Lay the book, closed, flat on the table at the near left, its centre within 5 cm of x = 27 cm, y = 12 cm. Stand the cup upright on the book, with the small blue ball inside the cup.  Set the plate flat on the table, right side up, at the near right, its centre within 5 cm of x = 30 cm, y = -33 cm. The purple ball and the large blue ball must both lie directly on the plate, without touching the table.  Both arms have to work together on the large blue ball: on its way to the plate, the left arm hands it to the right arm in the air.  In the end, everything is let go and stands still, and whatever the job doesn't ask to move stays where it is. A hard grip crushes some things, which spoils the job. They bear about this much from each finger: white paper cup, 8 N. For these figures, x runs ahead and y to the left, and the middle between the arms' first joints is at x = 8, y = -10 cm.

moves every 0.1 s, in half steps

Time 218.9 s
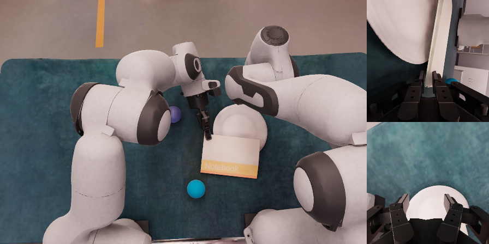C572 R558755364500600501589500455058e572624269 L523780329527549417515413454012e467662309

L496464508486500496488
L496444511479500494490
L495442512478500492490
L498442510478500492492
L499442508478500492494
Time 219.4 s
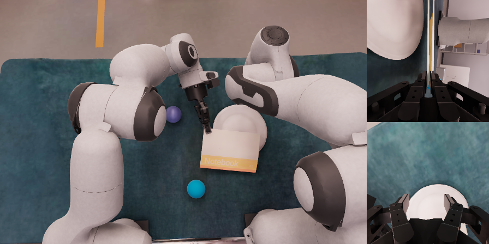C572 R558755364500600501589500455058e572624269 L522767332529533410511406469006e464665312

L498434507477500491494
L498434507477500491494
L500458506485500494494
L500484500495502497494
L500496497
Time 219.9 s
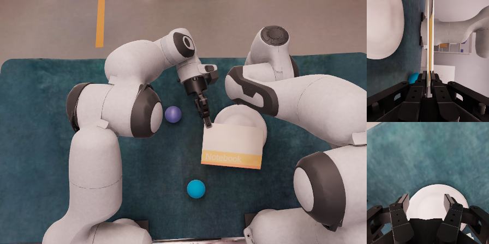C572 R558755364500600501589500455058e572624269 L522758333531521407508402480006e462668314

L500494497
L497494500
L497494500
L497494497
L499496498
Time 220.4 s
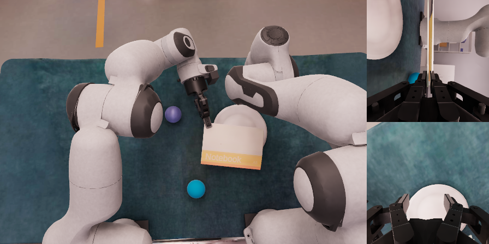C572 R558755364500600501589500455058e572624269 L522758333530521407507402480006e462668314

hold
hold
hold
R498508501489510493474 L478482492
R498516504480520488474 L456464488
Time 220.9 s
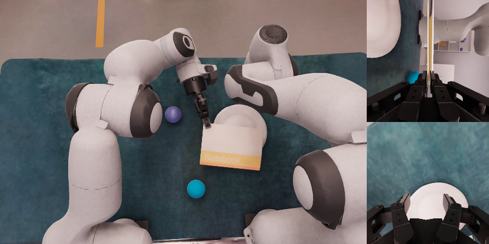C572 R558756364502600496587496451050e572625271 L520756332530521407506402480006e462666313

R495518512476522484478 L440454485
R496516514479522484487 L443460485
R496514508477522482500 L448472481500502500494
R496514508477522482500 L445474481
R495516509476524484500 L441476482501502502494
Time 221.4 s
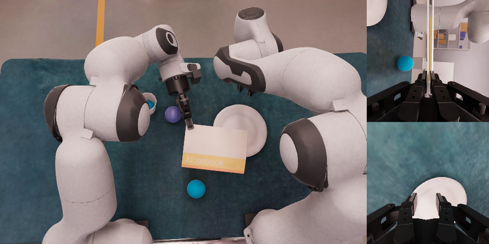C572 R556761365513595473573473437032e570631287 L505746328529521407506402480006e456656307

R498516510479524484500 L439478483
R498516510479522484500 L439486480502502499494
R495514509479522484500 L439490480
R495514509476522484500 L435496481500502500494
R493514511477522485500 L435498481
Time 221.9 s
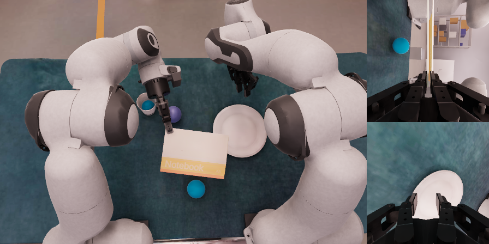C572 R555765367517587453556452432032e567641300 L490743324528522406506402479006e451649302

R496514511477524485500 L435502481501502502494
R493516511479524484500 L435504481
R493514511477522482500 L434504480503502500494
R493514511476522484500 L434506480
R493514511477524485500 L434506480502502499494
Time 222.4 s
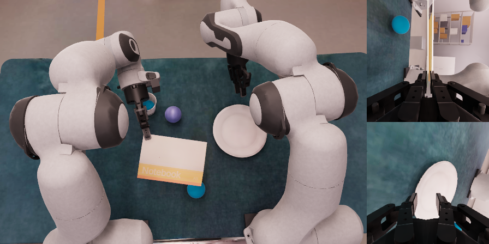C572 R554770368515570431531430436032e564658316 L471744318527522406506403479006e446646299

R495514512479524484500 L435504481
R493512511479522484500 L436510483501504502494
R491512511477522485500 L438514482
R495514512477524485500 L442522483
R495514512476524484500 L442526483
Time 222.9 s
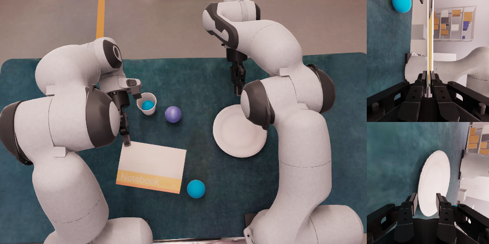C572 R552774370507553415507415448032e563678325 L455747314525523406506403478006e442645298

R496508511487512490500 L443534485502502499494
R496502508 L446538485
R497492503 L450544487
R502492499 L449546488
R504502499 L453550490504502502494
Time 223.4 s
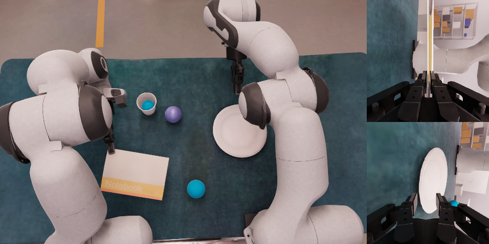C572 R551774371505549413504413451032e564686327 L442756310524523406505403477006e438649300

R502504499 L460550492507502502494
L478552495511502504494
L485554494514502504494
L493554498517502504494
L497544500515500503494
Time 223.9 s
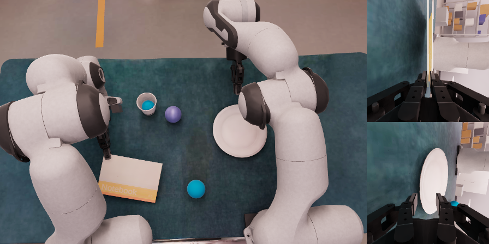C572 R552775371506550413503413451032e563686327 L436770309522533408508406467006e436651302

L498534501514500504494
L498522501508498504494
L501526502508500504494
L501528502508500504494
L501532502511500504493
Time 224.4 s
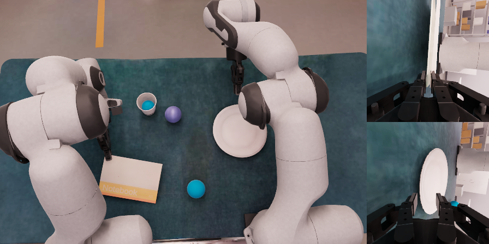C572 R552775371506550413503413451032e563686327 L436775309521541411509409460008e436650301

L502528499509500505493
L500524500508500504492
L500524500508500504491
L501526502508500504491
L500520500505498503491
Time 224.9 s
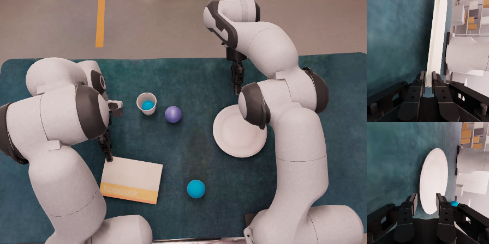C572 R552775371506550413503413451032e563686327 L436779309521545413509411456010e436649301

L500512500
L500510503
L501510504
L501510504
L501508504
L501506502
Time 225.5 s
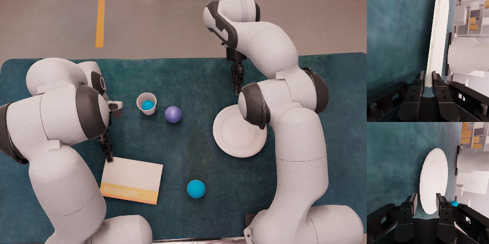C572 R552775371506550413503413451032e563686327 L436780309521546414510411455011e436649301

hold
hold
hold
hold
hold
R501512492 L500500500500500500540
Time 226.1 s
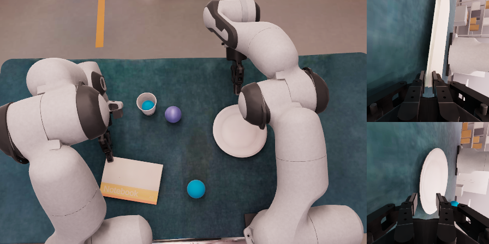C572 R552775370506550413503413451032e563685327 L436780309521547414511412455012e436649301

R501524483 L500500500500500500540
R501532476 L496490514500500500540
R501530476 L492474525497502500540
R501518476 L488470539499502498540
R502510475 L490472535499502498540
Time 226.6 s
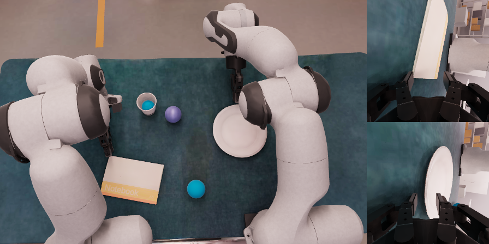C572 R552781365505549413503413451032e563683327 L435778314521548415512412454050e437650301

R502502475 L491468526499500498535
R502502477 L491460521499500498525
R501502483 L493462514497500500516
R501502489 L497466505499502498506
R501500492 L497474503
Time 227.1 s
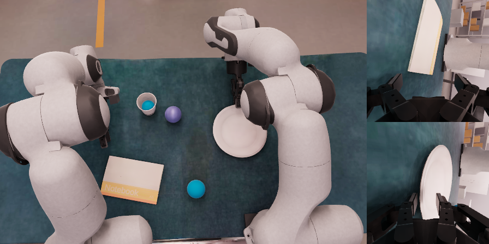C572 R552782360505549413503413451032e563677325 L434771319521548414512412454085e437648300

R501498492 L497472503
R499500493 L497474503
R500500494 L497478500
R500502494 L497478500
R500500494 L496478501
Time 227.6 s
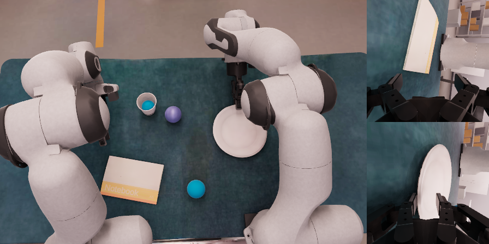C572 R552782359506549413503413451032e563676324 L434767319521548415511412454085e437646298

R500500494 L497476503
L497484500
L497490500
L497494497
L497494497
L497494497
L497494500
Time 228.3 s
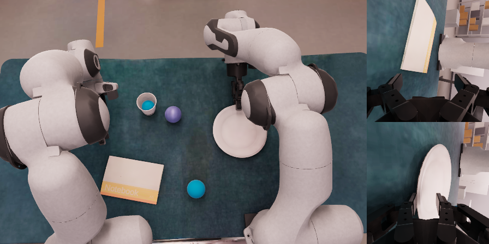C572 R552782358506550413503413451032e563675324 L434765320520547414511412454085e438646297

L497494500
L497496500
hold
hold
hold
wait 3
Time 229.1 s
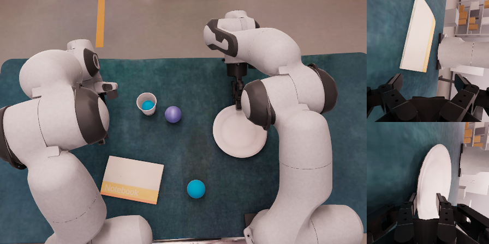C572 R552782358506550413503413451032e563675324 L433764320520547414511412454085e437646297

R501500502500502500468
R501500502500502500468
R500500503500500500471
R498500501500500500481
R498498501500500500490
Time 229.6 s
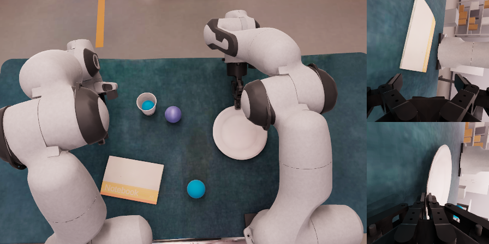C572 R552781358505550413503413451003e563675324 L433764320520547414511412454085e437646297

hold
R501480502
R501458502
R500442500
R500440494
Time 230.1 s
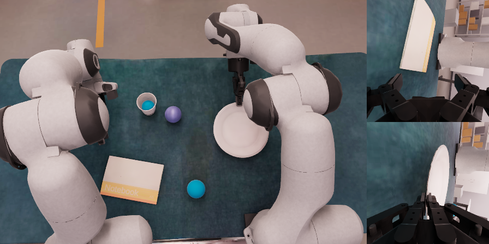C572 R552773359505550414503413450003e564670322 L433764320520547414511412454085e437646297

R500448494
R500450494
R500468497
R500488497
R500504497
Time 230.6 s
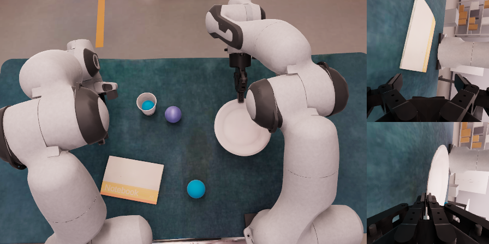C572 R552765358505550413503413450003e564665320 L433764320520547414511412454085e437646297

R500502497
hold
R500496500
hold
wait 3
R519504479500512500497 L528500490507506489500
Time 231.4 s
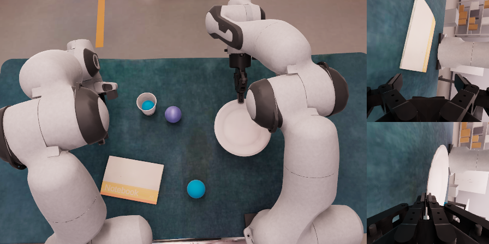C572 R553765358504550413502413450003e565664319 L434764319520547414509412454085e438645296

R538506458500526500497 L554502478515514480500
R552508444501534502497 L572502468519516476500
R549506446503534500497 L570502468519516476500
R537508448502530499497 L562502471519514476500
R536510446500530500497 L563504473519516476500
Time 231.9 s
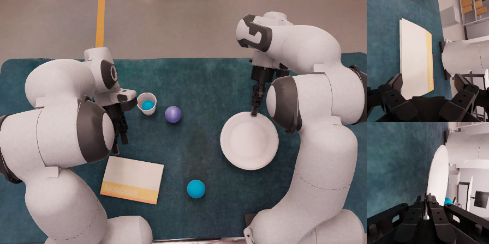C572 R563767346483550415489413452003e573655314 L449765313519556419486420442085e442637288

R543510448501532502497 L568502472519516476500
R544508450503534500497 L568502472518516475500
R541506450503532500497 L565502472518514475500
R539508449501530502497 L565502472519514476500
R537514456501528502497 L568502472519516476500
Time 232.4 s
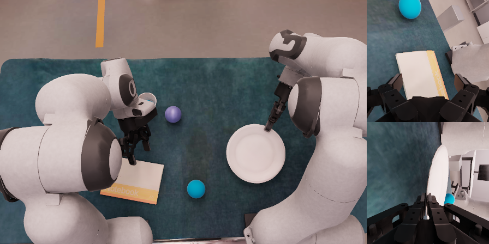C572 R576769332457549424475413457003e582647307 L467765305520565427457439434085e448630277

R536518459503526500497 L569502471519516476500
R524528472503518500497 L568502472518514475500
R513538481501512502497 L565502474519514473500
R502552496 L566502473519516476500
R500558500 L569502473519516476500
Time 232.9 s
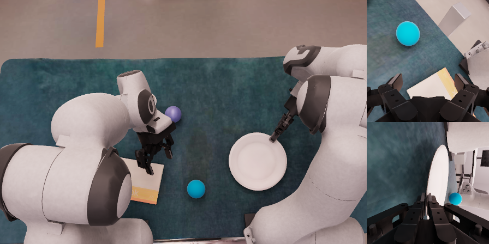C572 R581779326448549430471413461003e586648308 L484765298524572435435462434085e454626266

R500534506 L571502472518516475500
R500508506 L566502473518514475500
R500498506 L560502476518514477500
L553500479515512480500
L542500485513508484500
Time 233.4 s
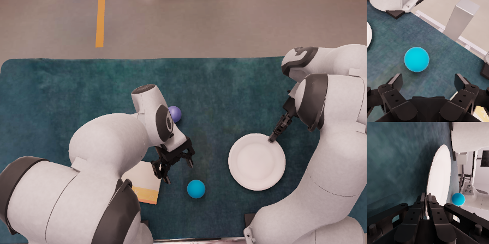C572 R581781326448549430471413461003e586650310 L498766292530575441422484440085e458624258

L523500494507504489500
L520500493505504493500
L523500494504504492500
L526500494506504492500
L519500495506502492500
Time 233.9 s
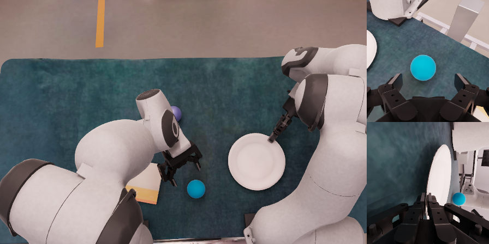C572 R581781327448549430471413460003e587650310 L504766290533576444418494443085e459623256

L515500496505502493500
L516500494503502495500
L519500495503504495500
L519500495505504493500
L510500497
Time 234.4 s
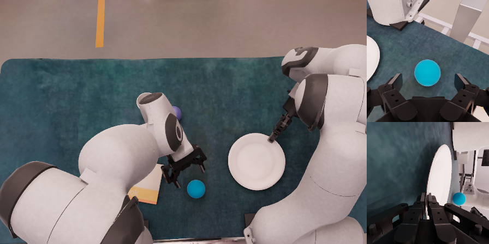C572 R581781327448549430471413460003e586650310 L508766288535577446416499445085e460623254

hold
hold
L503498503
L503498503
hold
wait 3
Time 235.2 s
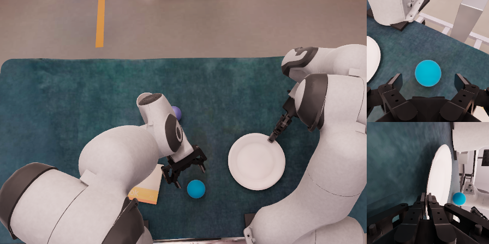C572 R581781327448550430471413460003e586650310 L508766288535577446416500445085e460623254

R500500500500500500540 L508520491
R501498502500500500540 L513542481
R509490511500500500540 L516560476
R518478521500500500540 L516558479
R524474529499498498540 L514550483
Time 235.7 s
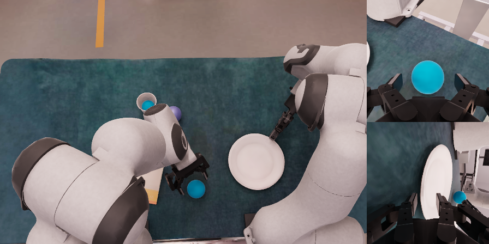C572 R583780330448551431470414459037e587650310 L511776284535576446416500445085e462626264

R523474525497498500540 L516552482
R518468519498500501540 L511532488
R516462516498500501535 L506512498
R512464508497500500526 L501496504
R505468503497498500517
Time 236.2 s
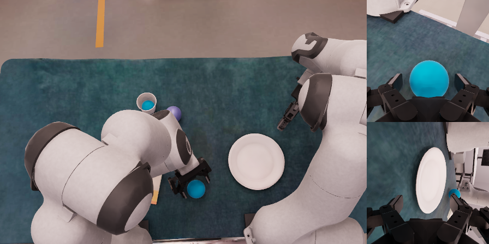C572 R586772335448550431470413460081e588649309 L513781282535577446416500445085e463628271

R503476500500498500509
R503476500
R503476500
R503480497
R506484498
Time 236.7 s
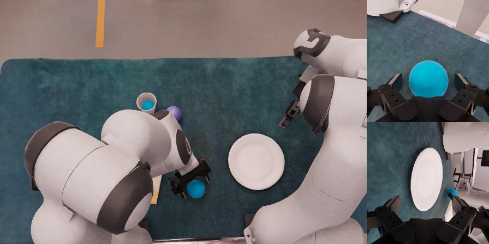C572 R587768335448550431470414459085e588647307 L513782282535577446416500445085e463628271

R504480499
R504480499
R502486499
R503492497
R503496497
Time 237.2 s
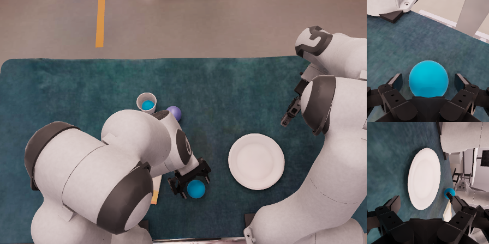C572 R587766336449550431470414459085e587646306 L513782282535577446416500445085e463628271

R503496497
R503496497
R503496497
hold
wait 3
L500500500500500500460
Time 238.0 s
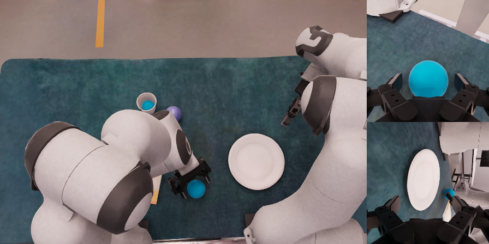C572 R587765336449550430470413460085e588646306 L513782282535577446416500445083e463628271

L498498501500500500460
L498498501500500500460
L500498500500500500460
L500498500500500500460
L500498500500500500460
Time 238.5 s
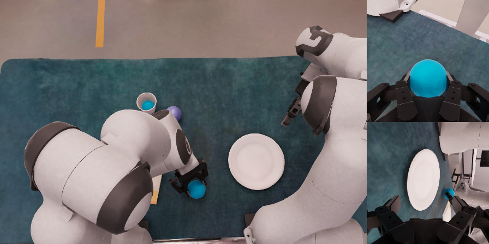C572 R587765336449550430470413460085e588646306 L512782282535577446416500445050e463627269

L500464500500500500460
L500430500500500500460
L499406498500500500460
L496412495
L496456495
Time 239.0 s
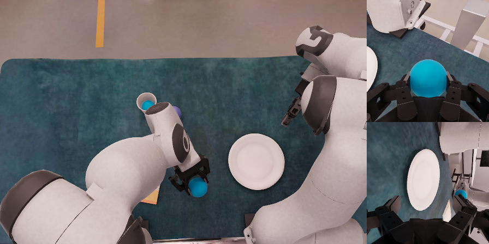C572 R587765335449550430470413460085e588646306 L513764282535577446416500445050e461622249

L497488500
L499508498
L500504503
L501498504
hold
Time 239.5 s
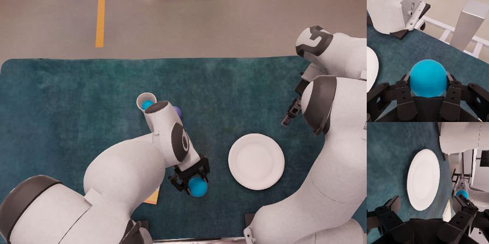C572 R587765335449550430470413460085e588646306 L513764282535577446417500445050e461622248

hold
hold
L509496524497490497490
L521490550496482493490
L530488567494478490490
L530490561492480491490
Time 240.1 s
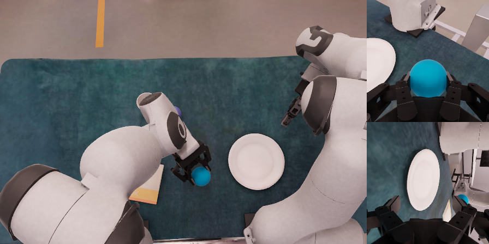C572 R587765335449550430470413460085e588646306 L516762290544574449423502437050e461623253

L530490558494478492490
L529488559495478491490
R482488507498516501500 L529490559495478491490
R465476514498532501500 L529492559495480491490
R457468518500540503500 L530490561495480491490
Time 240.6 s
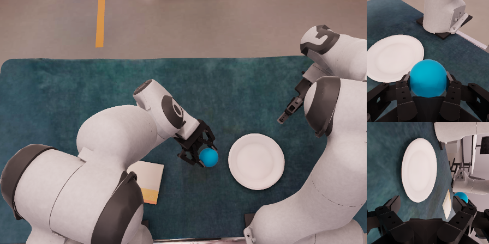C572 R583762337439549438465413465085e588644303 L523759307560567456438504422050e459625263

R459470516501540502500 L530490564494478492490
R454474517500538500500 L529490562494478492490
R454474517500538500500 L529492562495478491490
R456470519501538502500 L530490561495478491490
R459472519501540502500 L529492559495478491490
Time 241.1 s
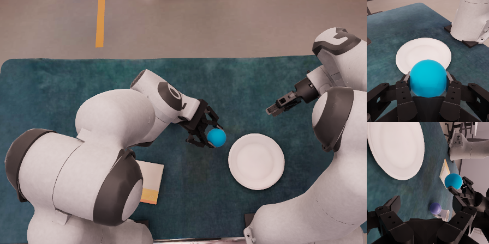C572 R573755342422549460457413478085e588636294 L529756321571561465453504412050e458627271

R459474516500538503500 L530490561495478491490
R457472518500538503500 L529490562495478491490
R457472520500538500500 L527492561494480492490
R457472520500538500500 L529492562494478492490
R454474517500538500500 L530492564495478491490
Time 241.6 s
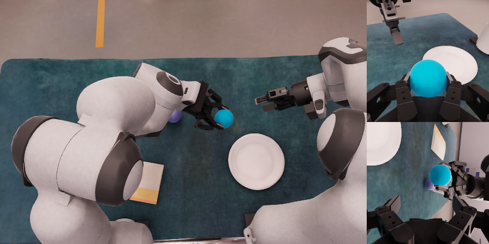C572 R562747347412548492453412496085e585628279 L536753339582553479474502404050e458631278

R456476519501536502500 L529490562495478491490
R452488517501530502500 L529492559494478492490
R448496515501522502500 L529492562494478492490
R448516512500512500500 L520496536498488494490
R452520509 L509502511
